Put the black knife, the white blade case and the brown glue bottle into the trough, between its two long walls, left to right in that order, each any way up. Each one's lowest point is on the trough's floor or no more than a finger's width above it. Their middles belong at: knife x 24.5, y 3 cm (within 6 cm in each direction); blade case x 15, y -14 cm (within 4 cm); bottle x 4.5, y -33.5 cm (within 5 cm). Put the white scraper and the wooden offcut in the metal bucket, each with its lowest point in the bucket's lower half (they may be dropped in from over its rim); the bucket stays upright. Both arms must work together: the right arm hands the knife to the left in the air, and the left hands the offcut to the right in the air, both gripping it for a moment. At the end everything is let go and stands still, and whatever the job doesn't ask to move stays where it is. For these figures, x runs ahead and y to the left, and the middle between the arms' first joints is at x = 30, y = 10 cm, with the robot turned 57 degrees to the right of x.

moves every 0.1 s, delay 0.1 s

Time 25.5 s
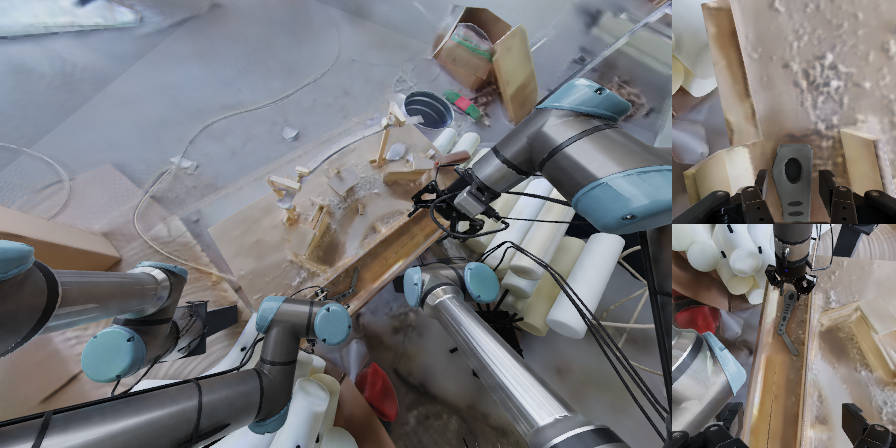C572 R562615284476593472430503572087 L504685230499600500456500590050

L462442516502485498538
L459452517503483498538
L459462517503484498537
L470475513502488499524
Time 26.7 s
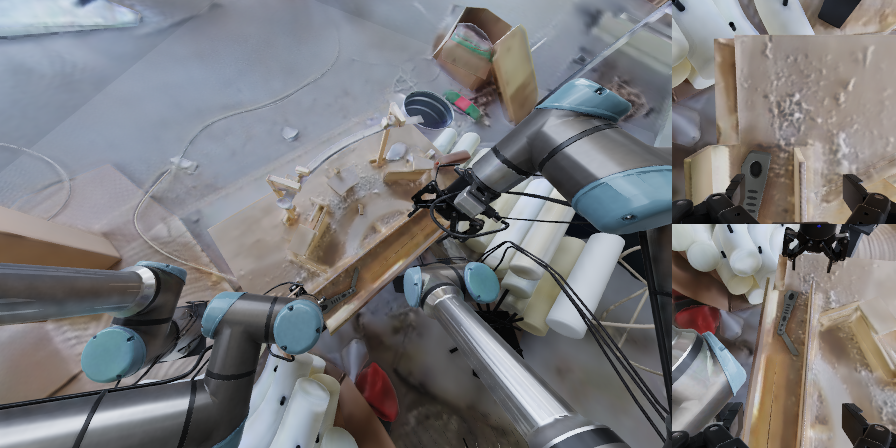C572 R562615284476593472430503572087 L491666235501600503440498580088

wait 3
R501501507501501500500
R505502527502503499500
R513505557503505497500
R524510593505508496500
R540518628506511494500
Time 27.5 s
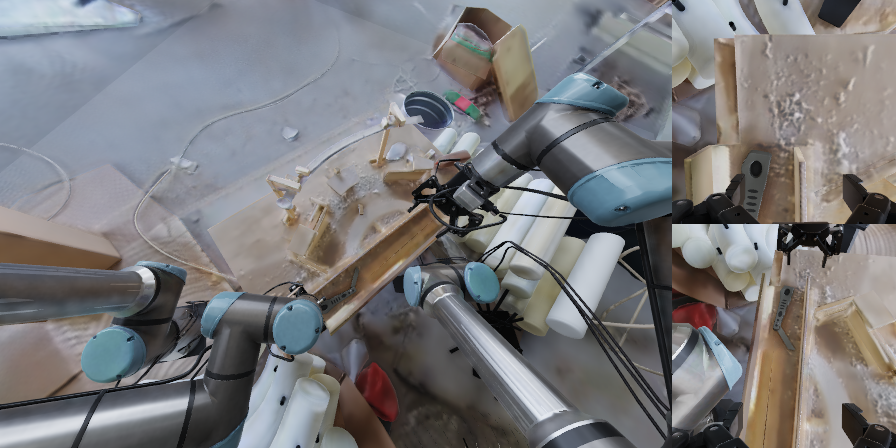C572 R564616292476594475432503574087 L491666235501600503440498580088

R536517608506510495500
R553526628507512493500
R543521595505509495500
R564532618506512493500
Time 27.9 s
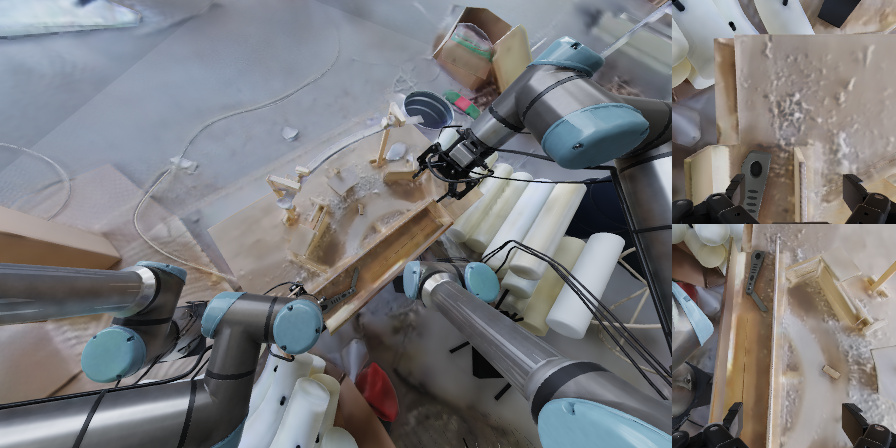C572 R572619318478596481439502579087 L491666235501600503440498580088

R551526590504509495500
R576541614505512493500
R562533587504509494500
R589549608505512492500
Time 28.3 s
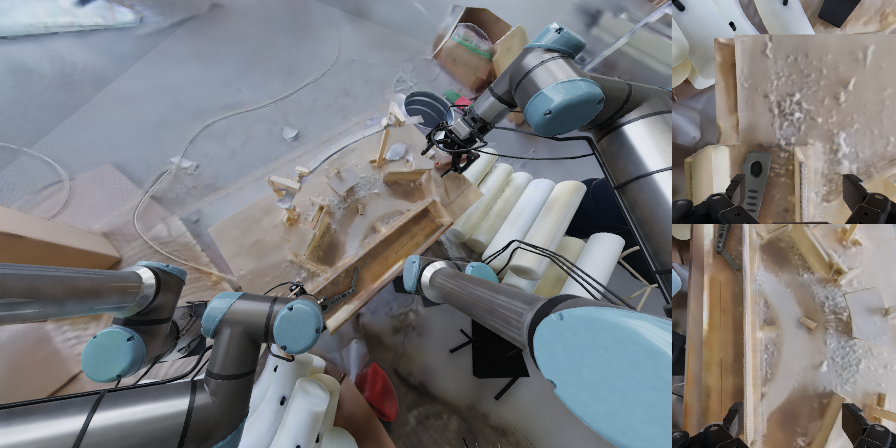C572 R586627343482597487446501584087 L491666235501600503440498580088

R571540581504509494500
R597556596505512492500
R577545571504509494500
R601561581504512492500
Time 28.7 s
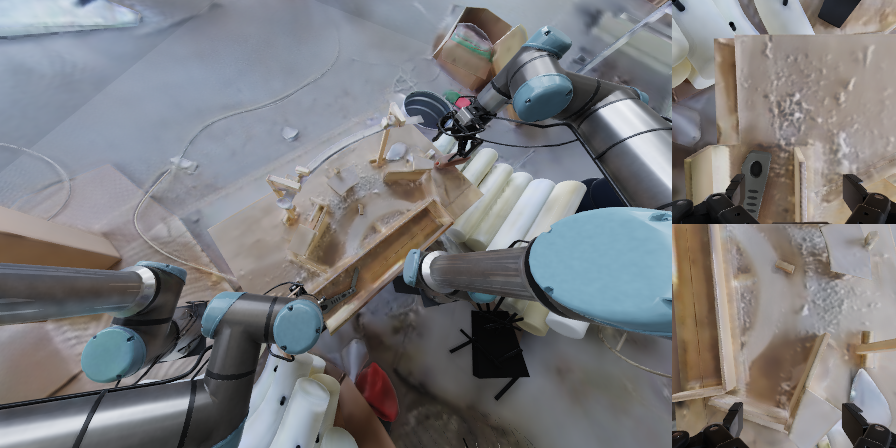C572 R605637365487599492454501589087 L491666235501600503440498580088

R579548560503509494500
R599562565504511493500
R576548547503509494500
R592559548503510493500
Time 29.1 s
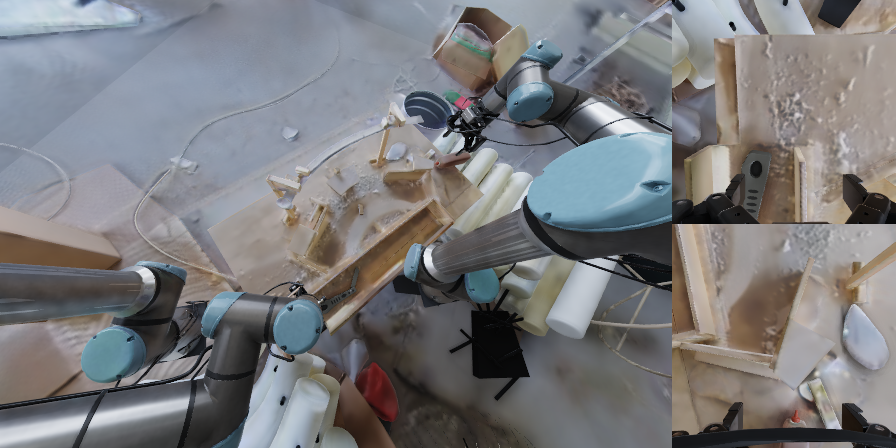C572 R626650382492600496462500592087 L491666235501600503440498580088

R597564544503511493500
R596565539502510493500
R580555529502509494500
R556539518501506496500
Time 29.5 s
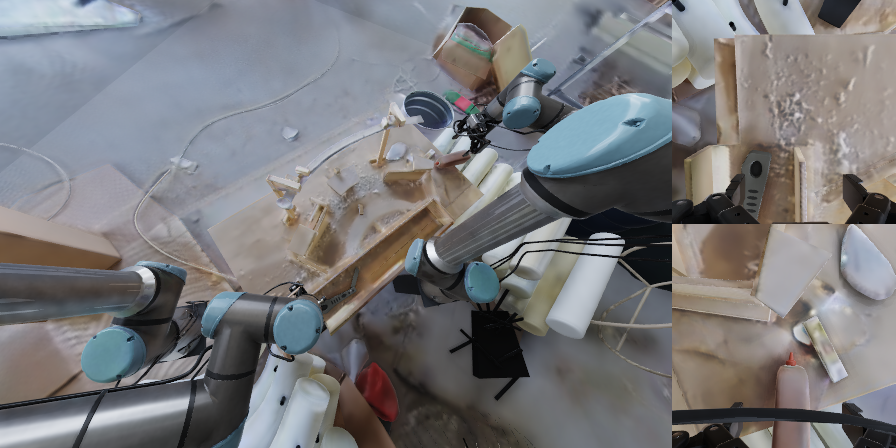C572 R648664393497600499470500595087 L491666235501600503440498580088

R533524510501503498500
R518513505
R509506503
R504503501
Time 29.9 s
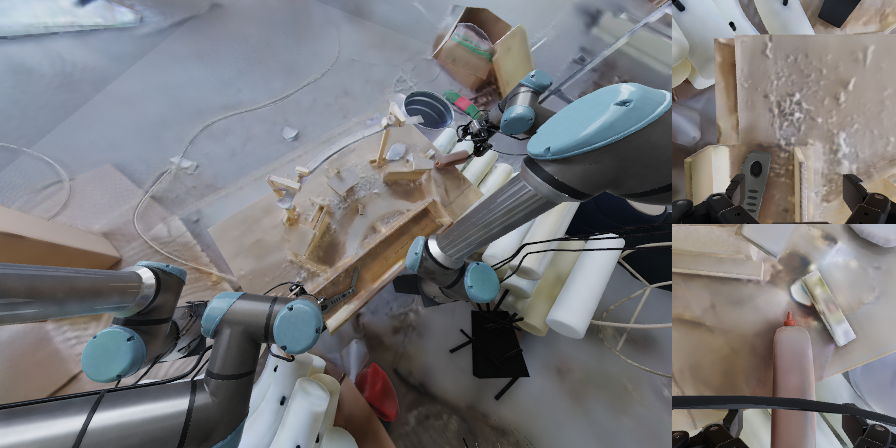C572 R658672397500600500473500596087 L491666235501600503440498580088

R502501501
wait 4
R499506502
R499511504
R499517504
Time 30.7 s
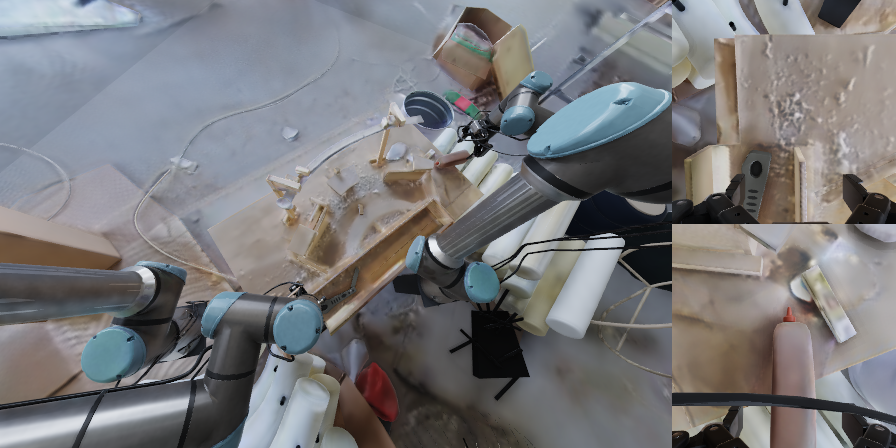C572 R659673397500600500473500596087 L491666235501600503440498580088

R499520504
R498523502
R498524501
R498525500
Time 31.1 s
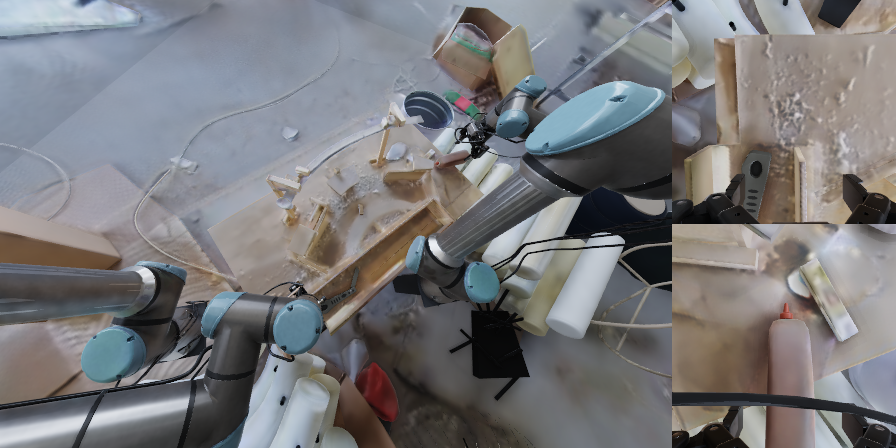C572 R659677398500600500473499596087 L491666235501600503440498580088

R498525500
R498526499
R498526499
R498522499
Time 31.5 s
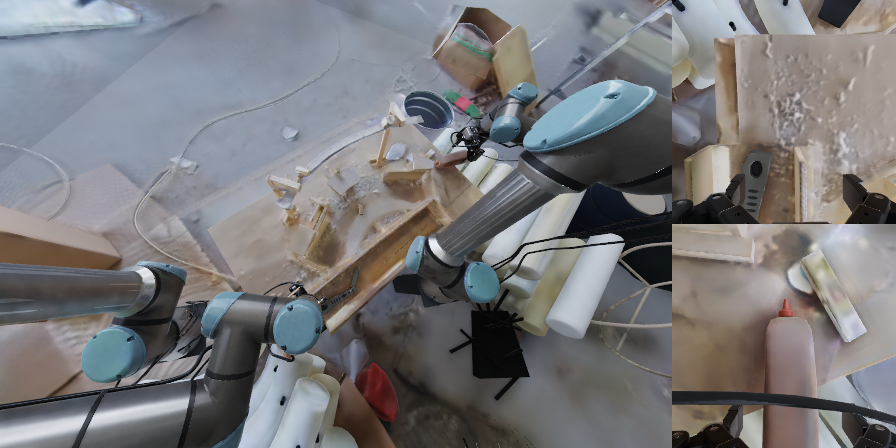C572 R659683399500600500473499596087 L491666235501600503440498580088

R498518499
R498513499
R498509499
R498506499499500500460
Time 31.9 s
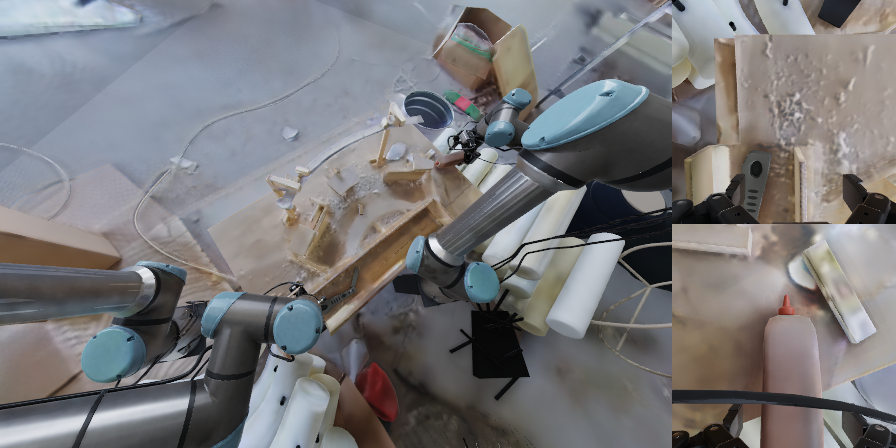C572 R659687399500600500473499596087 L491666235501600503440498580088

R498504499499500500460
R499502499499500500460
hold
R500500499500500500460
